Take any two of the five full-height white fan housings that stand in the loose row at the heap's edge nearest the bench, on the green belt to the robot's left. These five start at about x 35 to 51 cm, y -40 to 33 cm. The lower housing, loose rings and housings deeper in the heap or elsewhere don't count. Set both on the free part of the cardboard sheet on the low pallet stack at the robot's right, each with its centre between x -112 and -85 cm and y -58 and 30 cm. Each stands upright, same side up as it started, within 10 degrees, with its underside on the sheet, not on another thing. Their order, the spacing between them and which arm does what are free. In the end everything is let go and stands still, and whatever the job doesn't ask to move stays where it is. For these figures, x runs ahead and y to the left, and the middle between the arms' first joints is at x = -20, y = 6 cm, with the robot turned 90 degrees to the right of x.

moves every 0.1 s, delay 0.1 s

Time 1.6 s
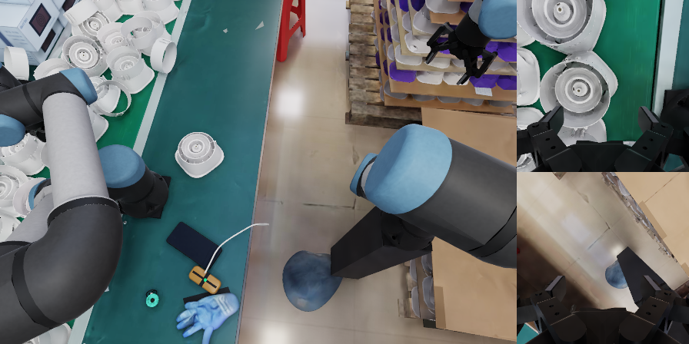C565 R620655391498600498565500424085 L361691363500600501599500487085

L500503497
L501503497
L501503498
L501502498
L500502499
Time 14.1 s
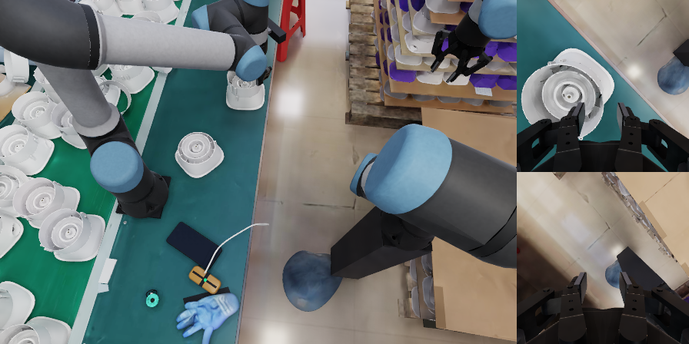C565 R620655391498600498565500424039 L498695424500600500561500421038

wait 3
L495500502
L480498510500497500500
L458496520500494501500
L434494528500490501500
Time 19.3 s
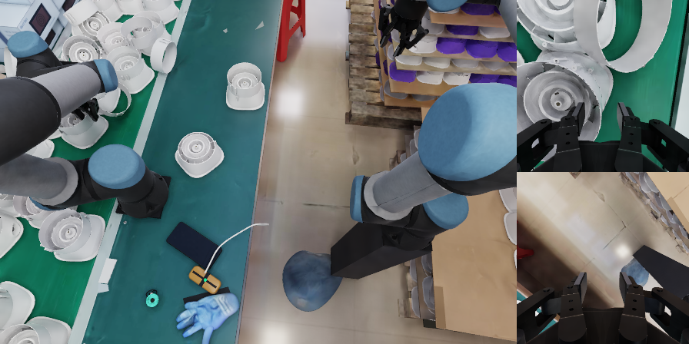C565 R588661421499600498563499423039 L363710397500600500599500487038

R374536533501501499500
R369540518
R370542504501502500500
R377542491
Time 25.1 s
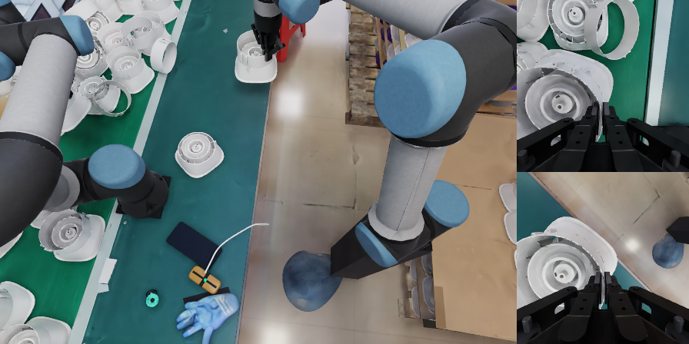C565 R508678429500600499561499421003 L364678395500600500599500487004

R501497502
hold
hold
hold
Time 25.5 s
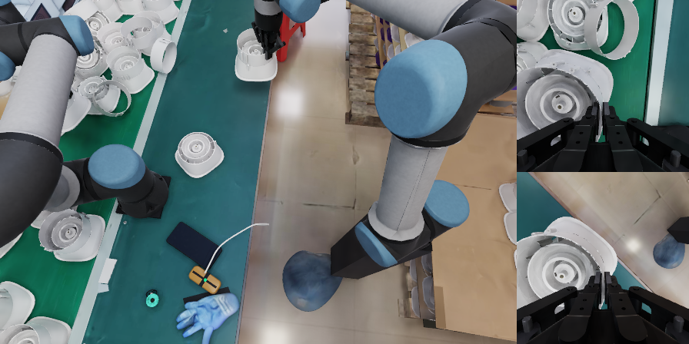C565 R508677430500600499561499421003 L364678395500600500599500487004

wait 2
R504503504500501500497
R514510513500504500497
R530521527500508500497
R548534540500512500497
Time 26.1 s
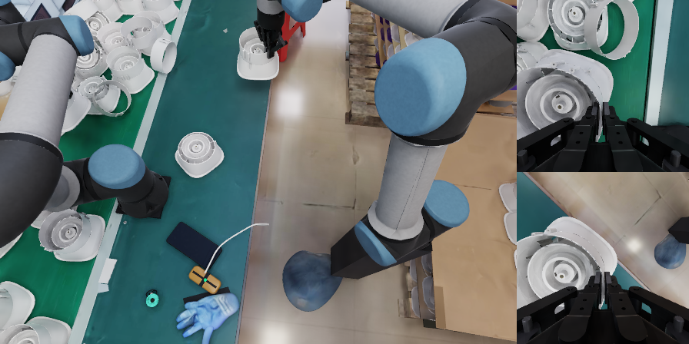C565 R511678433500600500559500419003 L364678395500600500599500487004

R567546550500515500497
R585556554499519500497
R603565554499522499497
R620571549499525499497
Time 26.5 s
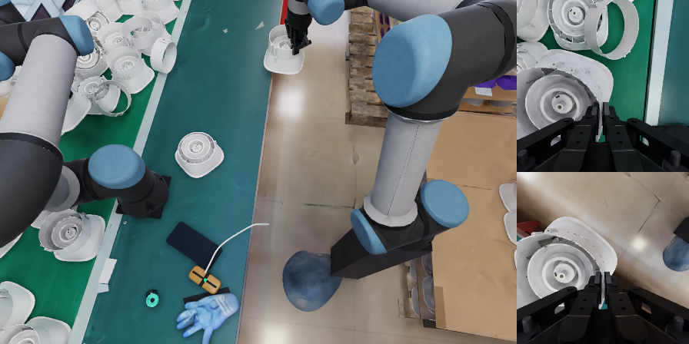C565 R536693451500600501542501409003 L364678395500600500599500487004

R635576539499527500497
R591551521499518500497
R596553510499519500497
R611559501499522500497
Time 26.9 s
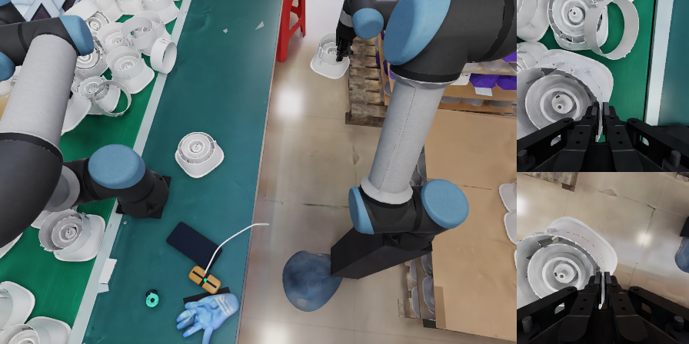C565 R576714464500600501515501401003 L364678395500600500599500487004

R600553499499521500497
R600552487499521500497
R609556473499523500497
R599551474499520500497
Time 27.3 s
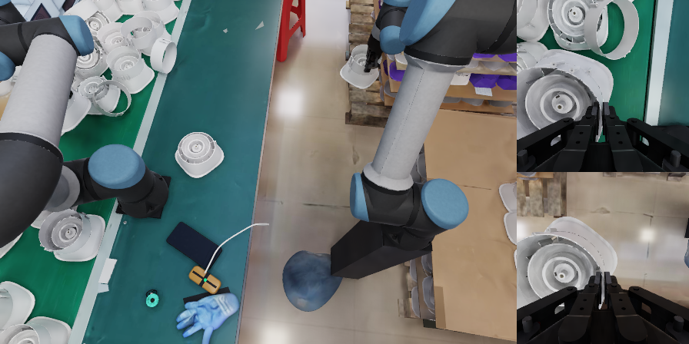C565 R613732462500600501489501401003 L364678395500600500599500487004

R592547464499521500497
R594550450499523500497
R584545453499521501497
R574541447499520501497
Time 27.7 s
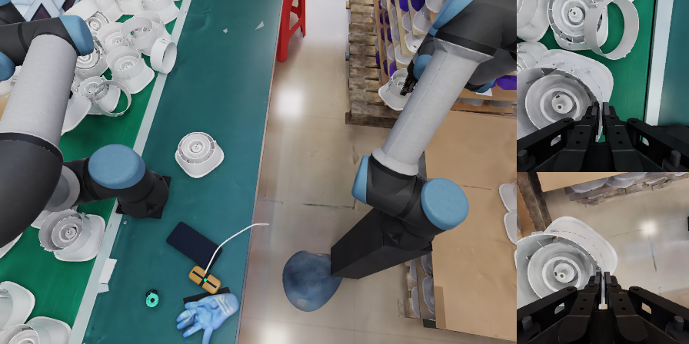C565 R650750448501600500461501408003 L364678395500600500599500487004

R571541437499522501497
R590553411499529500497
R573546410499527500497
R558539414500524500497
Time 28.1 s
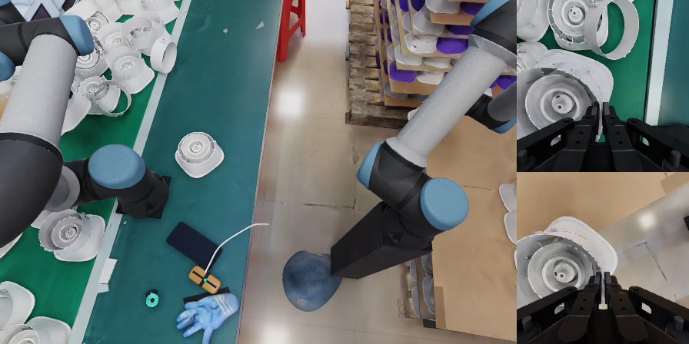C565 R678764425500600500436501423003 L364678395500600500599500487004

R543533421500522501497
R530527431500518501497
R519521444499515501497
R511516458499511501497
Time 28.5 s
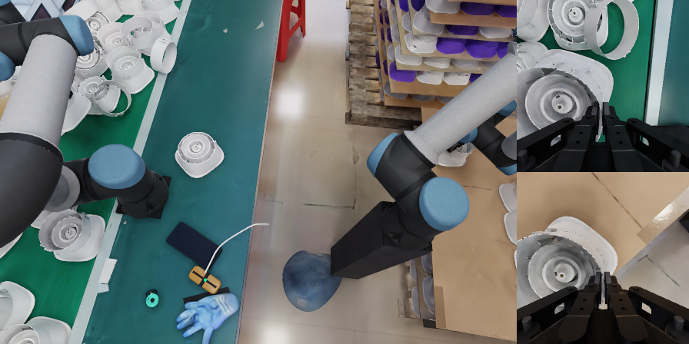C565 R694774398501600501419501442003 L364678395500600500599500487004

R505511474499507501497
R500506487500503501497
R497503496
R496503498
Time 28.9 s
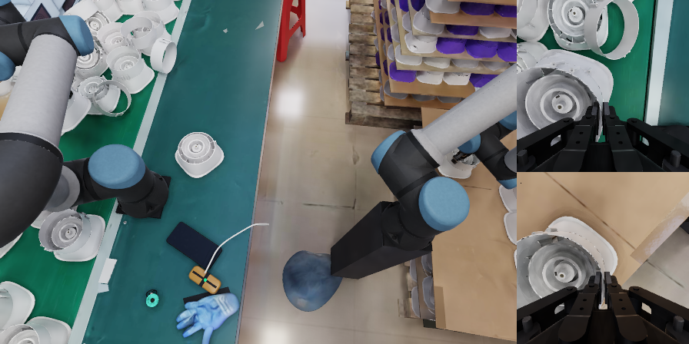C565 R697777389501600500414501449003 L364678395500600500599500487004

R496503499
R496503499
R496503499
R497502499
R498501499
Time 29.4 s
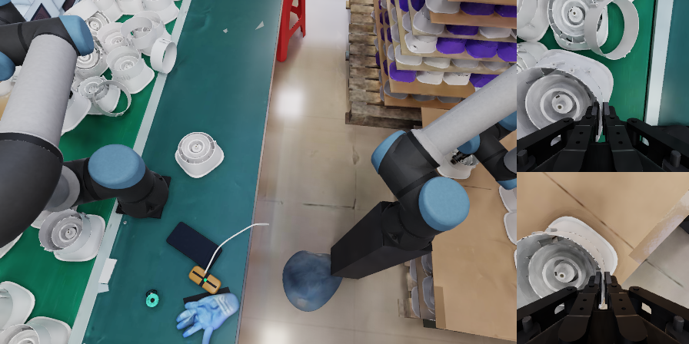C565 R697778389500600500414500449003 L364678395500600500599500487004

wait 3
L502499504500501500496
L509497516500503500496
L521494533500507500496
L536492549500511500496
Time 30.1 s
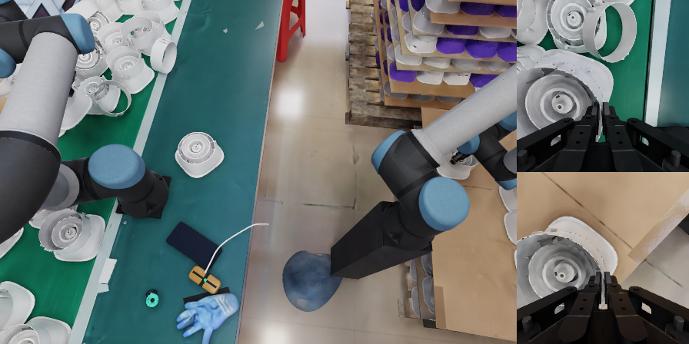C565 R696778389500600500414500449003 L366677398500600500599500485004

L552490560500514500496
L568489565500516500496
L584489566500517500496
L597491562500518500496
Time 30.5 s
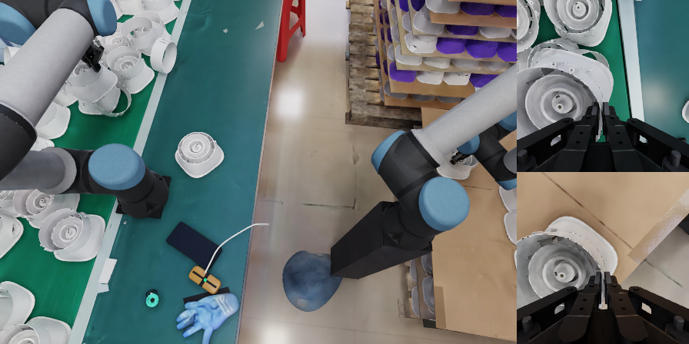C565 R696778389500600500414500449003 L386673418500600500595500468004

L608493553500518500496
L614495541500518500496
L614496528500517500496
L607498516500515500496
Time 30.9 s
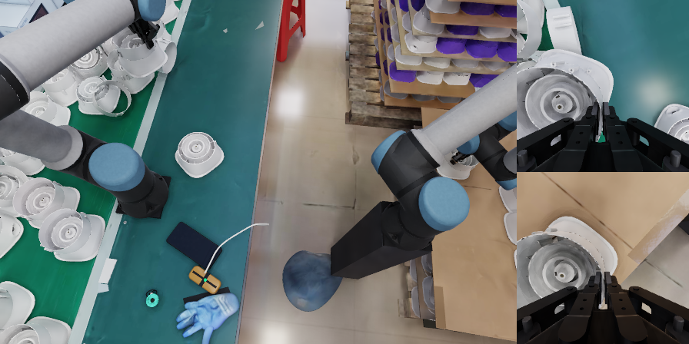C565 R696778389500600500414500449003 L424670436500600500585500448004

L593499506500513500496
L572501500500510500496
L545501498500507500496
L520502499
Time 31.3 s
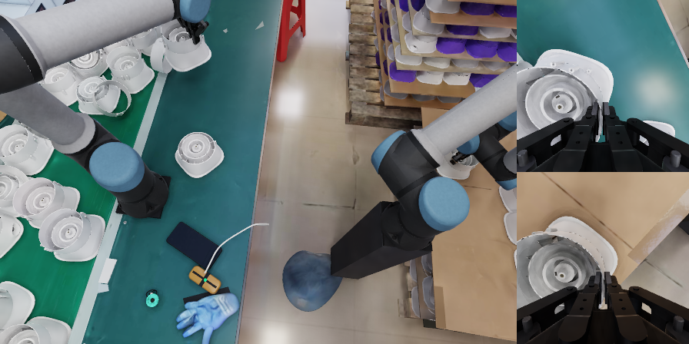C565 R696778389500600500414500449003 L455669438500600500576500435004

L506501500
L501502501
hold
L500502501
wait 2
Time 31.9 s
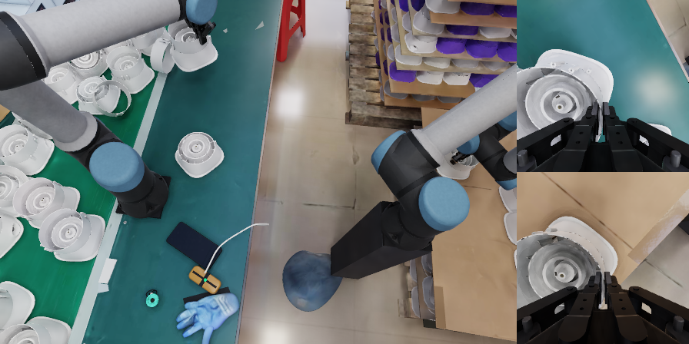C565 R696778389500600500414500449003 L459669438500600500575500434004

L513511500500501500496
L545535495500505500496
L583567484500511501496
L602587468500514501496
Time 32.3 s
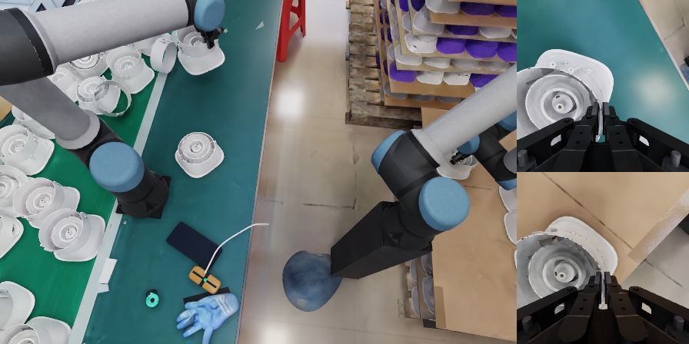C565 R696778389500600500414500449003 L468676437501600500573500431004

L594587457500514501496
L563563462499510500496
L529532479499505500496
L506509494
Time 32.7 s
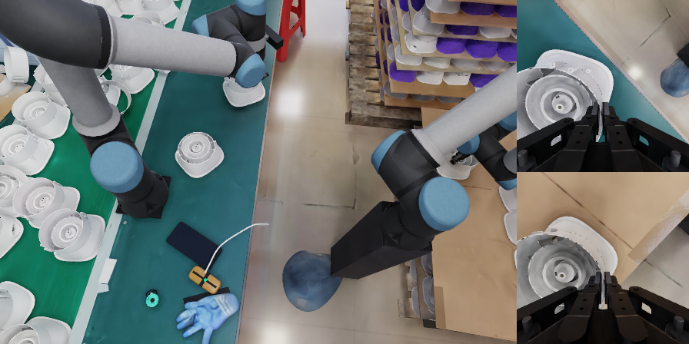C565 R696778389500600500414500449003 L498703425501600500561500421004

L498502499
L498502499
L498501499
hold
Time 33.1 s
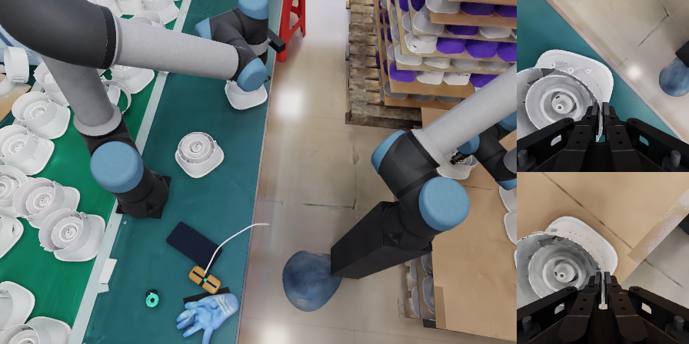C565 R696778389500600500414500449003 L499704424501600500561499421004

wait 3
R500501500 L500501500
R500502500
R500503500 L500502500
R501503501 L500503500
R501503501 L500504500
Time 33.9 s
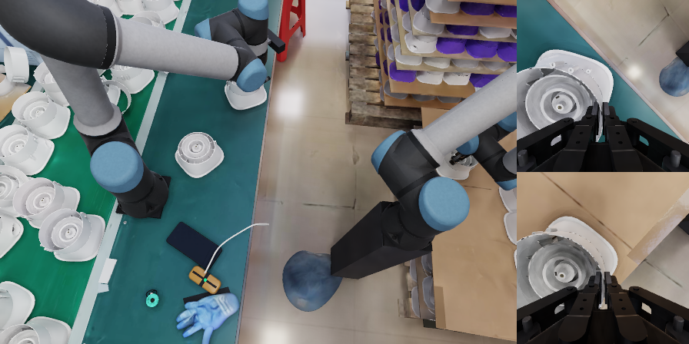C565 R696779389500600500414500449003 L498704424500600500561500421004

R502502501 L500504500
R501502501 L500504500
R501502501 L500504500
R501503501 L500504500
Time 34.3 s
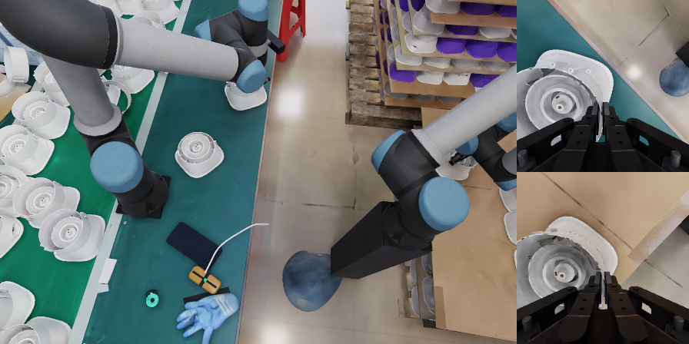C565 R696779389500600500414500449003 L498705424501600500561500421004

R502501501 L500503500
R502500501
hold
R502499501
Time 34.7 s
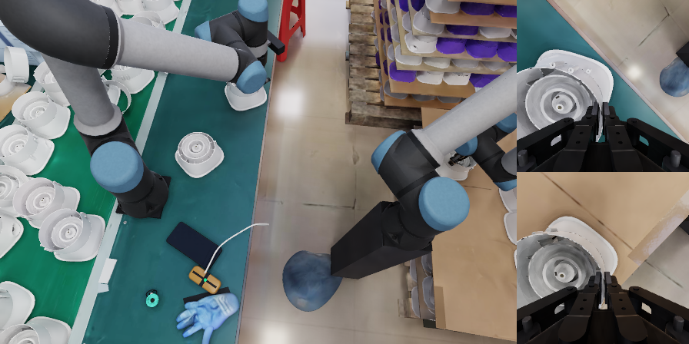C565 R696780389500600500414500449003 L498706424501600500561500421004

hold
hold
hold
R500499500500500500535 L500500500500500500534
R500499500500500500535 L500499500500500500534
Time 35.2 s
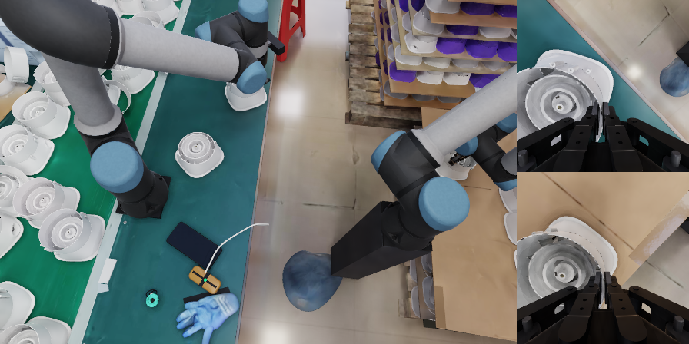C565 R696780389500600500414500449004 L498706424500600500561500421004

R500493500500500500534 L500493500500500500534
R500488500500500500523 L500487500500500500522
R500483500500500500511 L501482500500500500510
R500483500 L501481501
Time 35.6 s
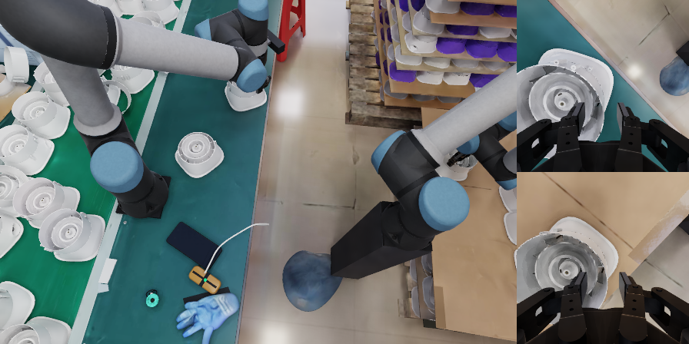C565 R696777389500600500414500449038 L498704424500600499561500421038

R499483499 L502480501
R499483499 L502480501
R499483499 L502479501
R499486500 L501483501
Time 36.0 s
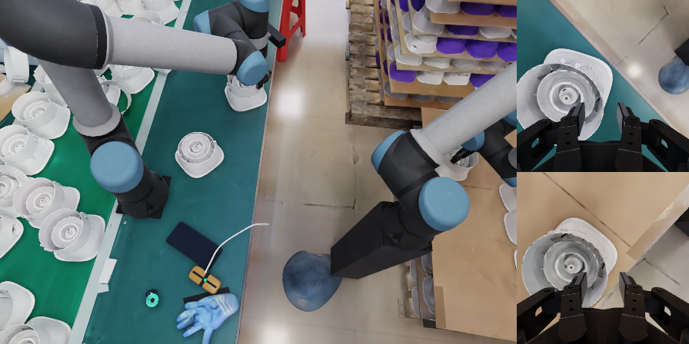C565 R697771389500600500414500449038 L498698424499600499561500421038

R499493499 L501488501
R498498499 L501494501
L502495501
L502495501
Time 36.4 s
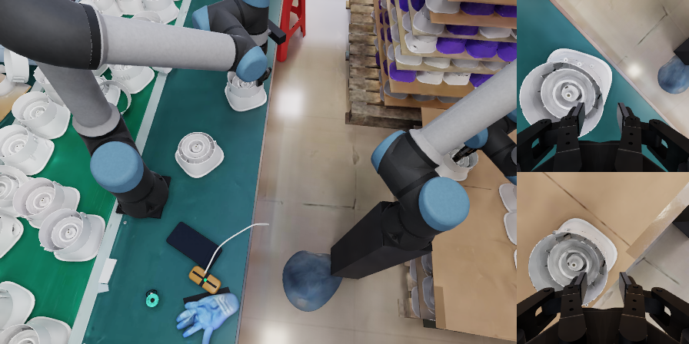C565 R697769389500600500414500449038 L498696424500600499561500421038

L501497501
hold
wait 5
L488495505500499500500
L455485515500494500500
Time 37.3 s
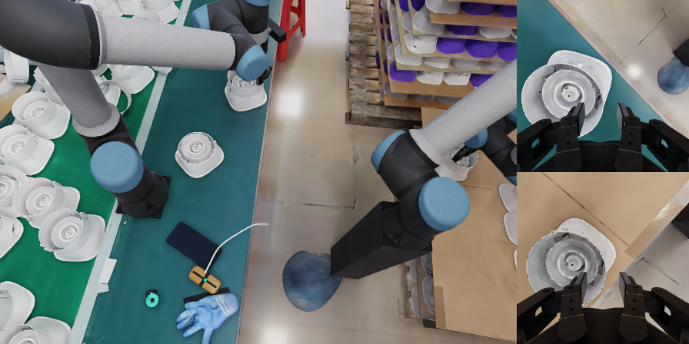C565 R696769389500600500414500449038 L498695424500600500561500421038

L413473524500489500500
L380467523500484500500
L371468512500483500500
L385474499500484500500
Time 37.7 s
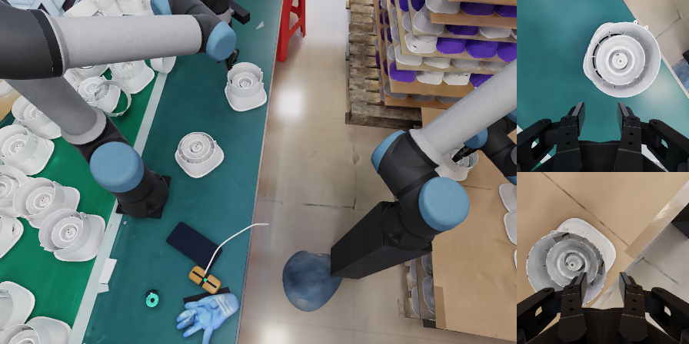C565 R696769389500600500414500449038 L468685432501600500572500430038

L421485493500490501500
L463495494500495501500
L490501497
L498503498
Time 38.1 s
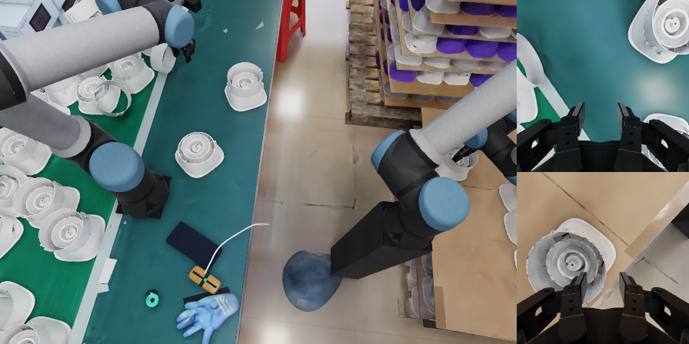C565 R696769389500600500414500449038 L442679431500600501579500439038

L499503498
L499503499
L499502499
L499502499
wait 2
R499500503
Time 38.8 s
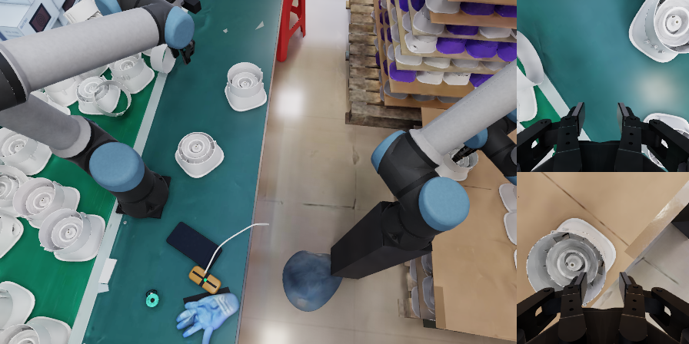C565 R696769389500600500414500449038 L442680431500600500580500439038

R495497513500497500500
R488494528500492500500
R480489544500487500500
R470485557500484500500
R459480568500481500500
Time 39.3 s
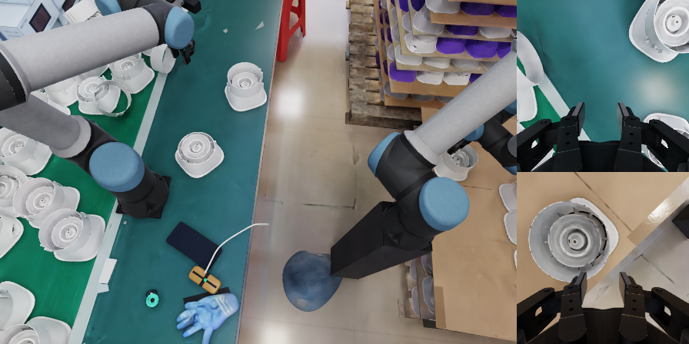C565 R691766399499600500420499440038 L442680431500600500580500439038

R445475576500478499500
R431471582500475499500
R414466584500473499500
R398461582500471500500
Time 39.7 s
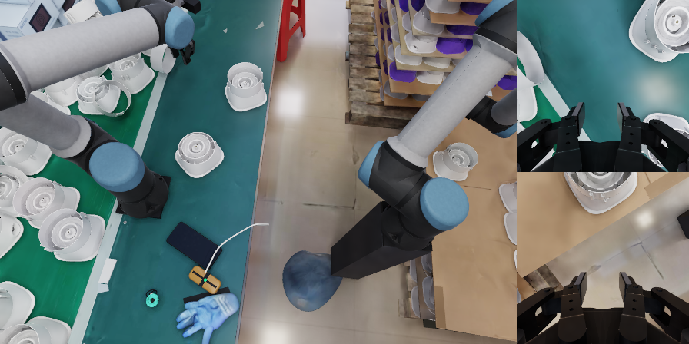C565 R670757426500600500439499421038 L442680431500600500580500439038

R382456575500469500500
R368452565501468500500
R411468539501480500500
R403465530501480500500
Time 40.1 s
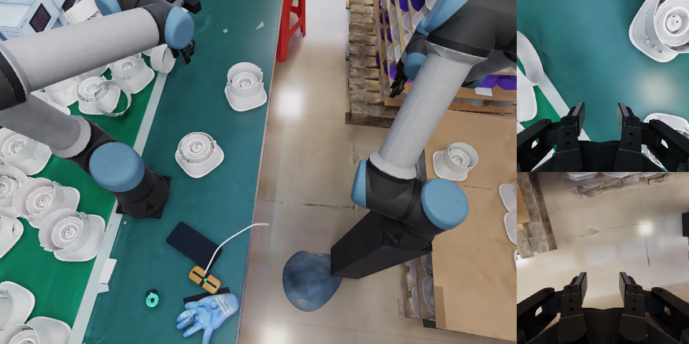C565 R629742452500600499473499404038 L442680431500600500580500439038

R387460521500477500500
R398464519500479500500
R397463506500479500500
R386458495500478500500
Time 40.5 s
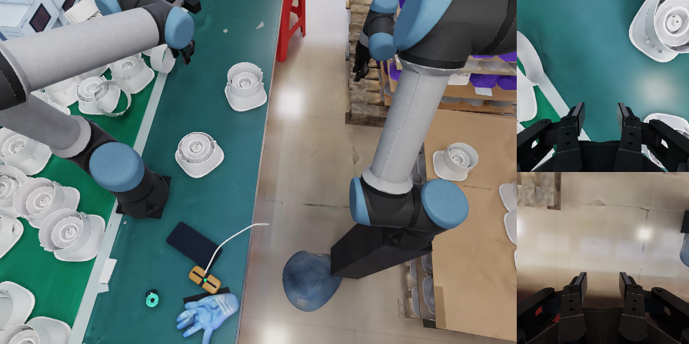C565 R594730459500600499497499400038 L442680431500600500580500439038

R397462494501480500500
R402463484501481500500
R397460472501480500500
R408463475501482500500
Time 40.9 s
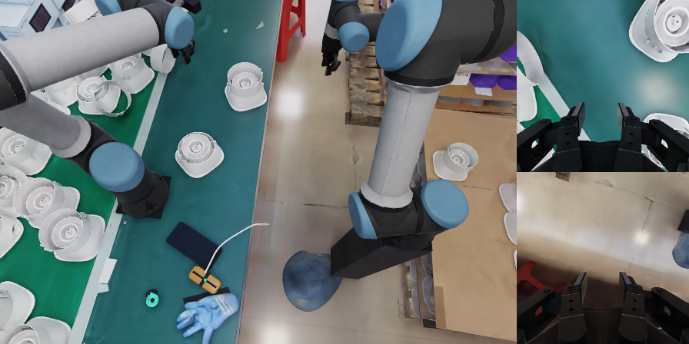C565 R557717455500600499522499402038 L442680431500600500580500439038

R417465467500483500500
R418464460500483500500
R395453443500478500500
R415460445501481500500
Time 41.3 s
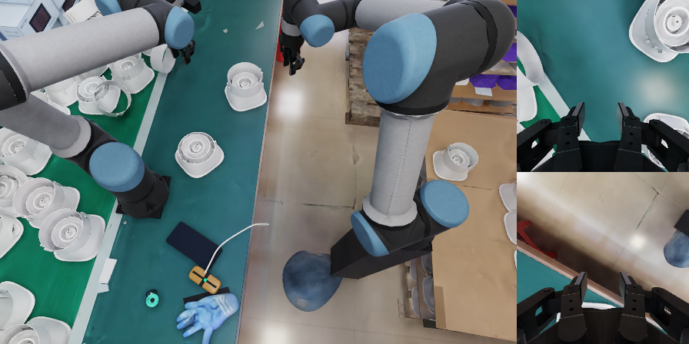C565 R523703441500600499544499410038 L442680431500600500580500439038

R434467452501484500500
R452475462501489500500
R471483476500493500500
R487492490
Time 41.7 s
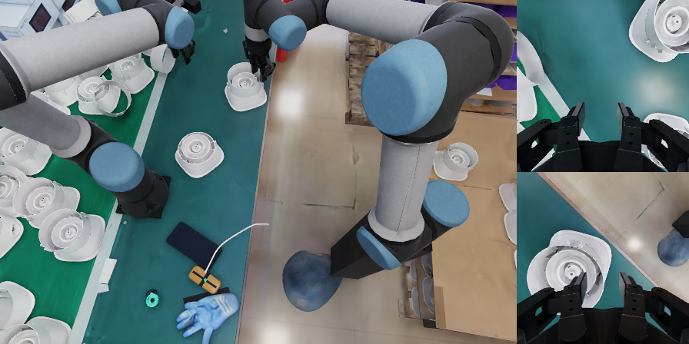C565 R500692425501600500560499420038 L442680431500600500580500439038

R497497499
R499499501
R499499501
R499499501
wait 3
R498516501
R498546501
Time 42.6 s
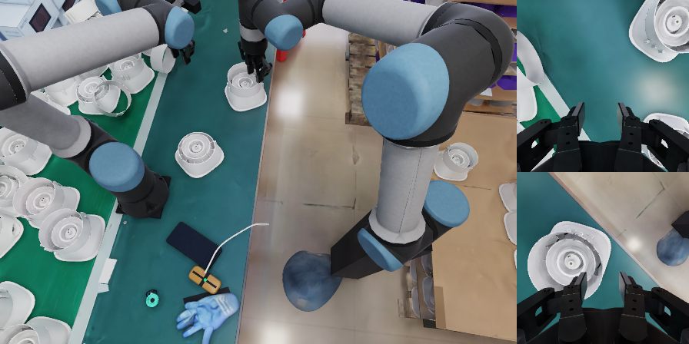C565 R498691424500600500561499421038 L442680431500600500580500439038

R499559500
R501542499
R501515499
R501503499
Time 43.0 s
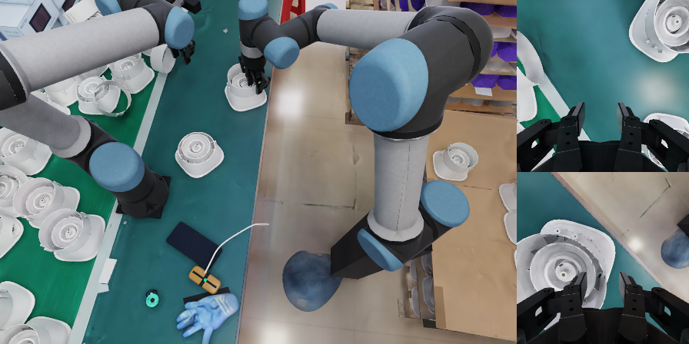C565 R498706424500600500561500421038 L442680431500600500580500439038

R501503499
R501503499
R501503499
R500502499
R500502499
hold
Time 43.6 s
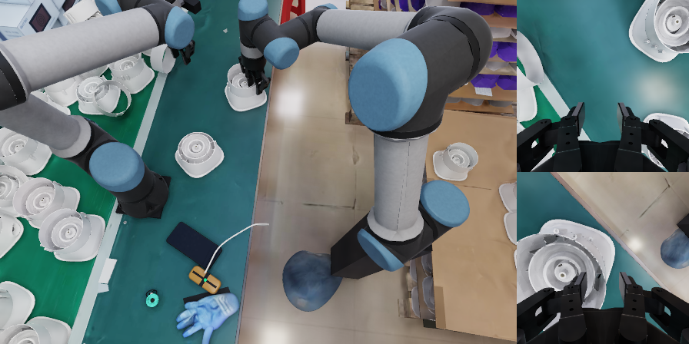C565 R498706424500600500561500421038 L442680431500600500580500439038

hold
hold
hold
R500500500500500500462
R500500500500500500462
